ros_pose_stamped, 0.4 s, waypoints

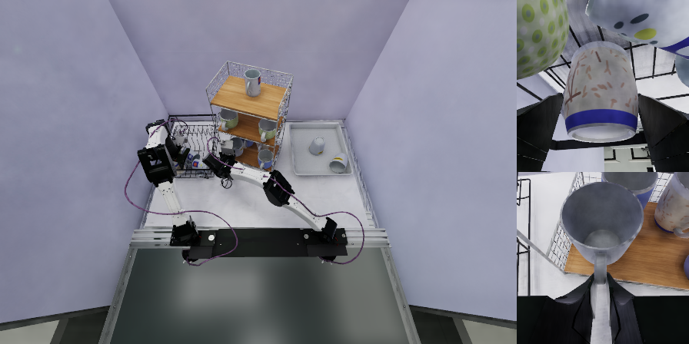R 424 138 84, 92 -21 -33, -21 -98 4, 12. L 377 455 76, -3 0 -100, -29 -96 1, 91. Camera -181 -1 956, 50 0 -87, -1 -100 -1
right_pose: {position: {x: 0.4239, y: 0.1380, z: 0.0835}, orientation: {x: 0.813, y: -0.075, z: 0.573, w: 0.076}}
right_gripper: {position: 0.0122}
left_pose: {position: {x: 0.3775, y: 0.4548, z: 0.0759}, orientation: {x: 0.989, y: -0.148, z: -0.016, w: 0.001}}
left_gripper: {position: 0.0913}

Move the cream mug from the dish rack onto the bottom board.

right_pose: {position: {x: 0.4223, y: 0.1478, z: 0.0670}, orientation: {x: 0.825, y: -0.063, z: 0.559, w: 0.053}}
right_gripper: {position: 0.0000}
left_pose: {position: {x: 0.3774, y: 0.4508, z: 0.0799}, orientation: {x: 0.990, y: -0.144, z: 0.002, w: -0.006}}
left_gripper: {position: 0.0914}
